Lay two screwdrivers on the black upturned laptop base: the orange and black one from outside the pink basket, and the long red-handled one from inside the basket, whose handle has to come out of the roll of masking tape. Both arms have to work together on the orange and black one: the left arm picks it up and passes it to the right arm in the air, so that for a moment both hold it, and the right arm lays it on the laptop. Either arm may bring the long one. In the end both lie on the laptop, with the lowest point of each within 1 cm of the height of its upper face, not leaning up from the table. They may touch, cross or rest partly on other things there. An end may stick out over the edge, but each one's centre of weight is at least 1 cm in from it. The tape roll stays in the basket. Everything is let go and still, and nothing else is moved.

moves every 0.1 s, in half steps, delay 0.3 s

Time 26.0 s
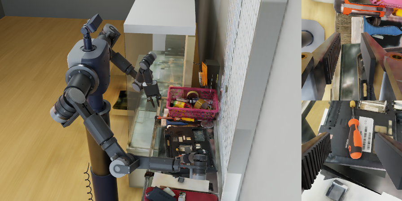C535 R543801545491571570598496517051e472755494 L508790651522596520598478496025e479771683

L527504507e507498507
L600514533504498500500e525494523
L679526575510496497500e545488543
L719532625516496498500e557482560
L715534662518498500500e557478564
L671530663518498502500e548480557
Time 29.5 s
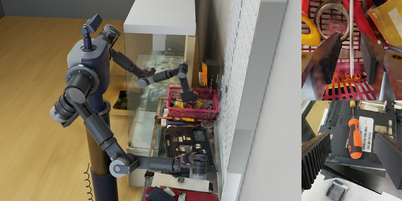C535 R543801544491571570598496517051e472755494 L569821681526594522596475493025e486775703

L502504502
L502504502
L500506502
L500506502
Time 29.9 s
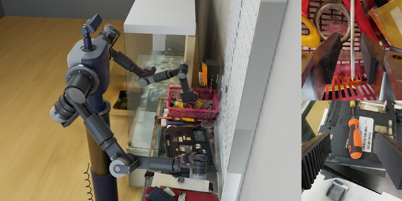C535 R543801544491571570598496517051e472755494 L570822682526594522596475493025e487775705

L500504502e507498511
Le509496511
L502500504
hold
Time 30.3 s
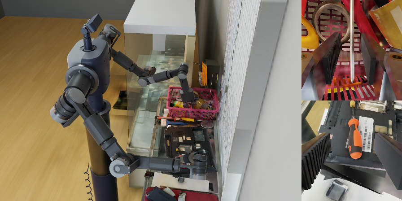C535 R543801544491571570598496517051e472755494 L570822682526594522596475493025e487775706

hold
hold
L500500500500500500476
L500500500500500500476
L502500500500500500487
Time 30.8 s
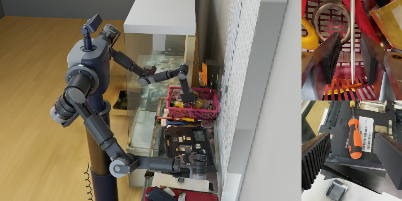C535 R543801544491571570598496517051e472755494 L570823682526594522596475493025e488775707

hold
hold
hold
hold
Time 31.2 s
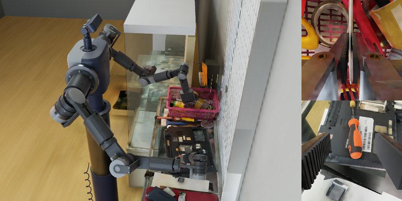C535 R543801544491571570598496517051e472755494 L570823682526594522596475493005e488775707

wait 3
L500488502496500500496
L500476502490500501496
L502478504490498501496
L504478504490500501496
L504474504488500499496
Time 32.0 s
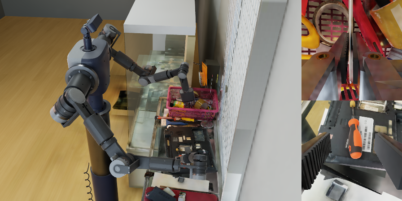C535 R543801544491571570598496517051e472755494 L570822682526595520597475493005e488775708

L505472506488500499496
L503474506490500501496
L503474506490498501496
L504472504488500499496
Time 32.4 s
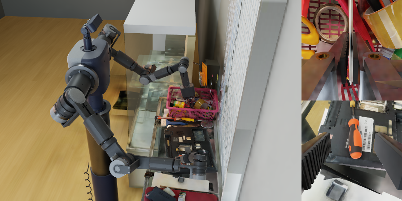C535 R543801544491571570598496517051e472755494 L570817682525596513597475496005e489774710

L504472504486500500496
L502472504486500502496
L502480504492500501496
L503486494
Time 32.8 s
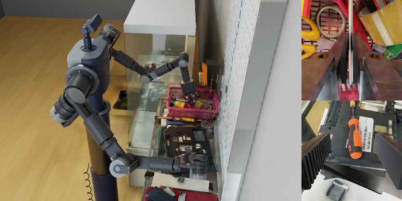C535 R543801544491571570598496517051e472755494 L570811683525597503597476498005e491773712

L500488480
L499486474
L499488474498500500496
L498490480
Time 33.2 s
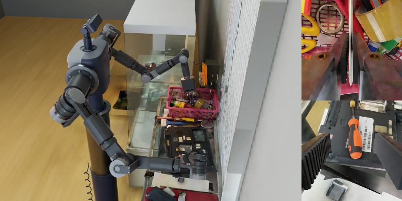C535 R543801544491571570598496517051e472755494 L571807682524597498597476500005e492772713

L498488482504502500496
L498486478510500499496
L497484476510500499496
L498480482520502498496
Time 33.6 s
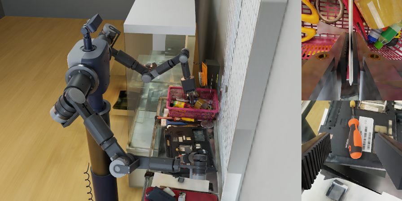C535 R543801544491571570598496517051e472755494 L571805678524597497597476500005e493770710

L497476488532502497496e521464474
L496474486532502497496e521462472
L499472492532502497496
L499480490524502497496
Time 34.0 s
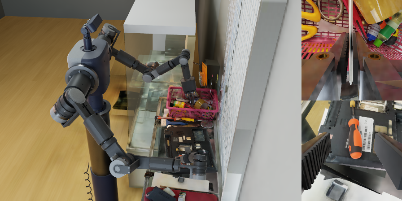C535 R543801544491571570598496517051e472755494 L570802675525597508597476498005e495766705

L499486490514500498496
L500492496506500499496
L500496496
L500500498
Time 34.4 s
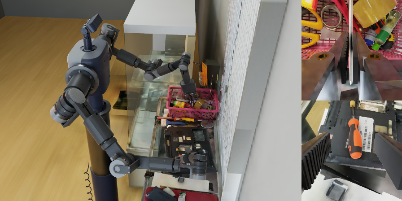C535 R543801544491571570598496517051e472755494 L569797673526592529596475491005e498759698

Le507496507
hold
L502498504
hold
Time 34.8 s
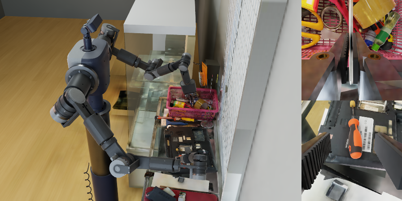C535 R543801544491571570598496517051e472755494 L569797672527591531596475491005e498758697

hold
hold
hold
hold
